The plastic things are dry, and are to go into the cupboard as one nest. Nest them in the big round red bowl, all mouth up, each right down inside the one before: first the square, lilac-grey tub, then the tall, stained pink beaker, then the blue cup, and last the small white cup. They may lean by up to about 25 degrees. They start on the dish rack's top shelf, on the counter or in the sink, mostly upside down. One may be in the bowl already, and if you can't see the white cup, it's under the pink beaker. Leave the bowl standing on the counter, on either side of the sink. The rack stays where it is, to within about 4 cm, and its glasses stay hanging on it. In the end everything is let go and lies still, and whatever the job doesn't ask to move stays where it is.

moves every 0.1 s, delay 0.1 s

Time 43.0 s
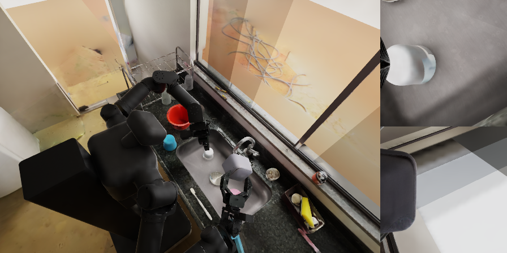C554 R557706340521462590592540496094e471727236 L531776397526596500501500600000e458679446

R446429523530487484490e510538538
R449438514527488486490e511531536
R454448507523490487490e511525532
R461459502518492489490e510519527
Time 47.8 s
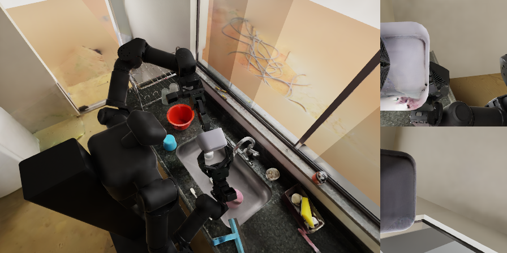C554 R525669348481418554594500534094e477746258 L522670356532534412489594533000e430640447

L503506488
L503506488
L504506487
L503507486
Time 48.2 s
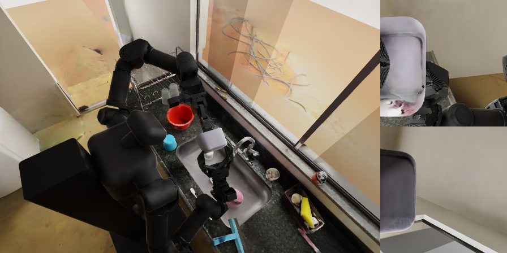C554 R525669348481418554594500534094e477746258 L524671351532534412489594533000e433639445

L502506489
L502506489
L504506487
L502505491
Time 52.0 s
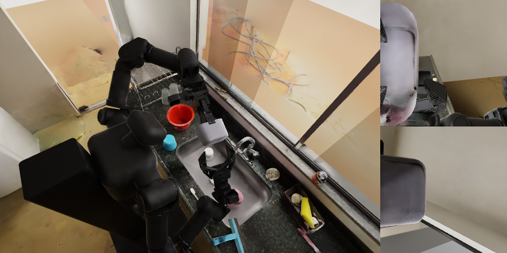C554 R527666345481418554594500533094e478745256 L525662347532534411489594532054e434636442

R499498499 L500497502501500500531
R500498498 L500497503501500500531
R500498498 L500499502501500500531
L500501501501500500531
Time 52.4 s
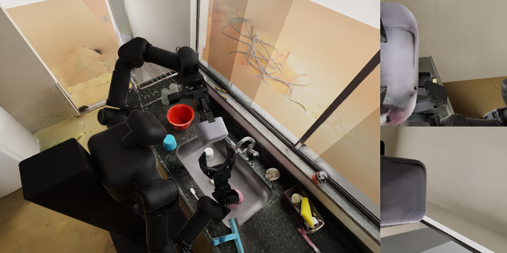C554 R527665344481418554594500533094e478745255 L524661347531533411489594531054e434635442

L500502501502500500531
L500502501502500500531
L500501500501500500531
L500501500500500500531
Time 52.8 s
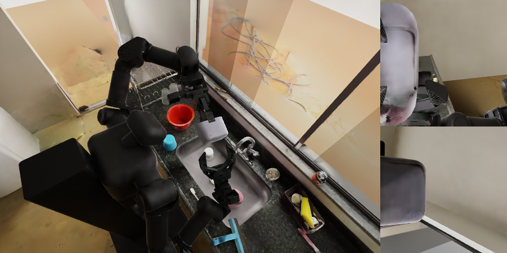C554 R527665344481418554594500534094e478745255 L524661348531534412489594533054e434635442

L500501500500500500531
L500501500500500500531
L500512508504499501531e497500501
L497544530515498503531e492499503
L490581562528496507531e484498505
L478603595537494512531e478498507
L463608621542494515531e474499508
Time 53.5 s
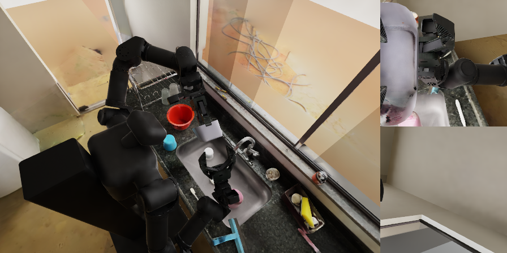C554 R527665344481418554594500534094e478745255 L521685366531562428481579559054e430635443

L447600637543494518531e472500509
L464553581524496511531e483500505
L458540576521496511531e483500504
L440545601530497515531e479501505
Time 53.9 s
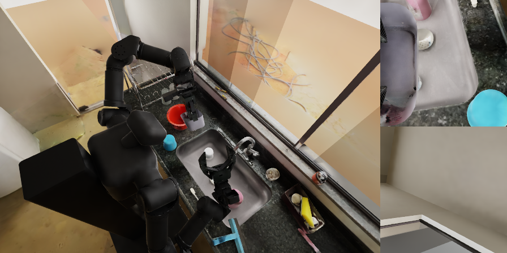C554 R527665344481418554594500534094e478745255 L504719410518594470465535587054e421635446

L438538597527496516531e480503506
L460518555515498510531e489501503
L484507520505499504531e495500501
L496501504501500501531
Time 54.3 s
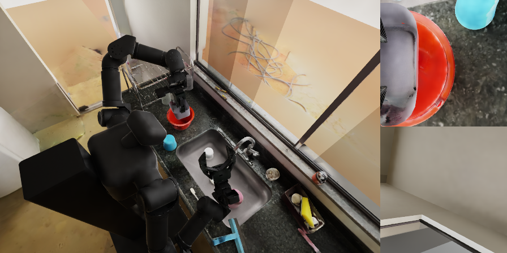C554 R527665344481418554594500534094e478745255 L485731441501600500459501591054e415635447

L498500501500500500531
L499500501500500500531
L499501501500500500531
L499501501500500500531
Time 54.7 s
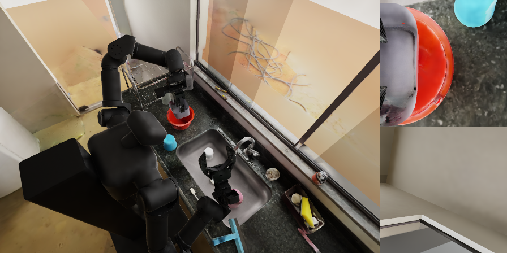C554 R527665344481418554594500534094e478745255 L484731441501600500459500591054e415635447

L499501500500500500531
L499501500500500500531
L500500500500500500531
L500500500500500500531
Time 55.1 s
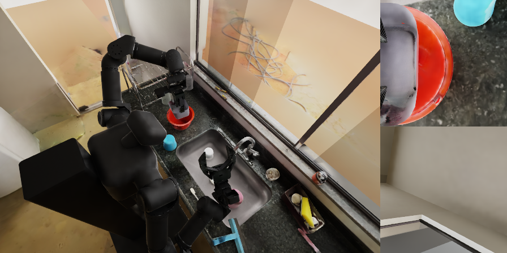C554 R527665344481418554594500534094e478745255 L484731441501600500459500591054e415636448

L500500500500500500531
L500506501500500500531
L500512501500500500531
L499515499499500500531
L500515497499500500531
L501510497499500500531
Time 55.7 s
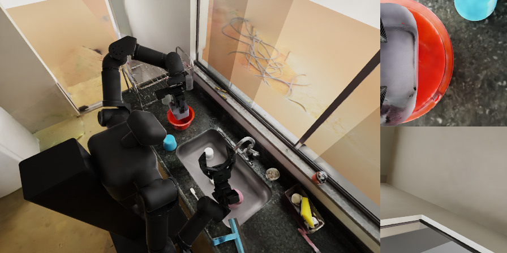C554 R527665344481418554594500534094e478745255 L484736443501600502458499591054e415637449

L500510496498501500531
L501512497499500499531
L501515496499500500531
L500515496498501500531
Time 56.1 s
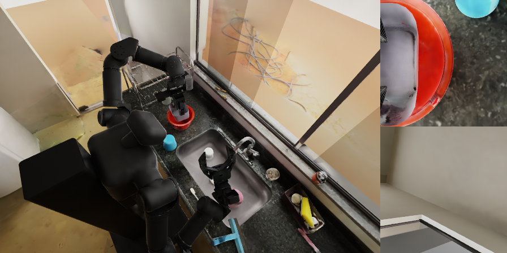C554 R527665344481418554594500534094e478745255 L484740443501600502458499591054e415639450

L501515496498500500531
L501515496499500500531
L500515496499501500531
L500515495498500500531
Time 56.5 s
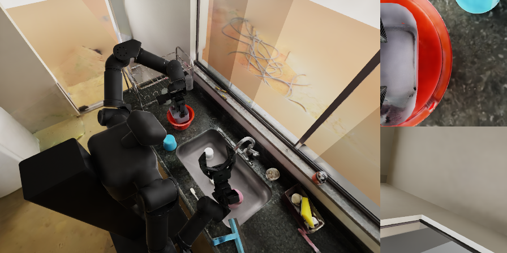C554 R527665344481418554594500534094e478745255 L483746443500600502458499591054e417642452

L501515496499500499531
L501515496499500499531
L500515495498500500531
L501514496498501500531
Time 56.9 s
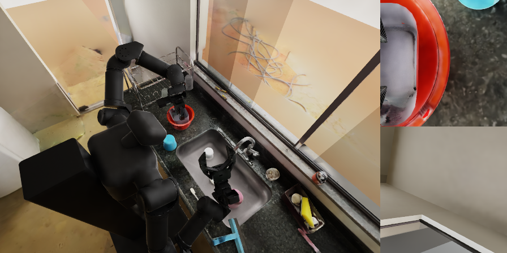C554 R527665344481418554594500534094e478745255 L483752443501600502458499591054e418645453

L501514496499501500531
L501514497499500500531
L500511496499500500531
L501508496499500500531
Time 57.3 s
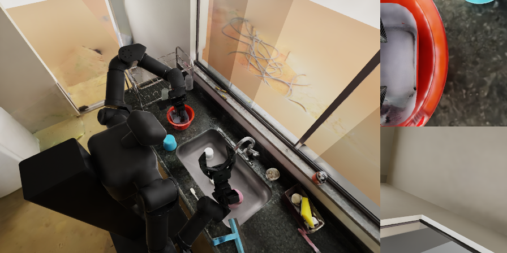C554 R527665344481418554594500534094e478745255 L483758443500600502458499591054e419647454

L501504496499500500460
L501502497499500499460
L501501497499500499460
L501500497498500500468
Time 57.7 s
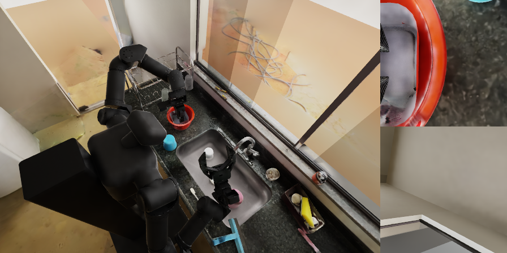C554 R527665344481418554594500534094e478745255 L483759443501600502458499591025e420648455

L501500497499500500481
L501500498499500500492
L500500498
hold
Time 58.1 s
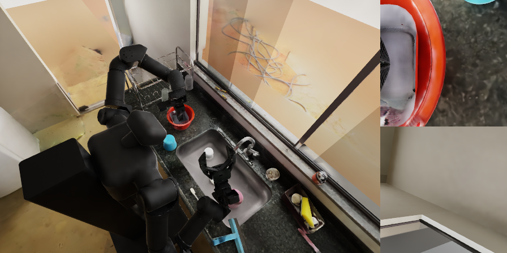C554 R527665344481418554594500534094e478745255 L483759442501600501458500591000e420648455

hold
L501494499
L500488499
L501489502
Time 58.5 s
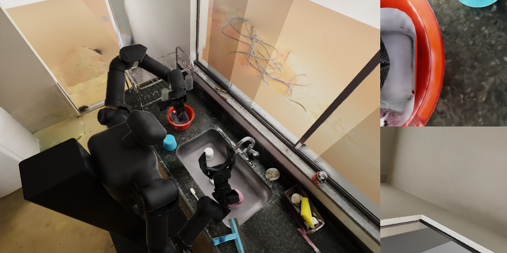C554 R527665344481418554594500534094e478745255 L483758441500600499458501591000e420647455

L501489504
L500486503
L500484504
L500484504
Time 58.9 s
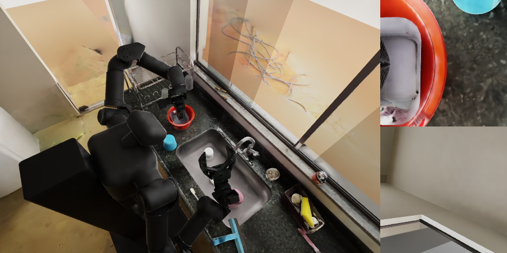C554 R527665344481418554594500534094e478745255 L484753441501600499458501591000e419645453

L500488504
L500488504
L499486504
L499485505
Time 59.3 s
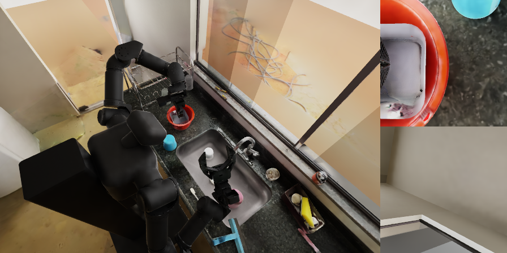C554 R527665344481418554594500534094e478745255 L484748441501600499458501591000e417643452

L499485505
L499488504
L500488504
L499486504
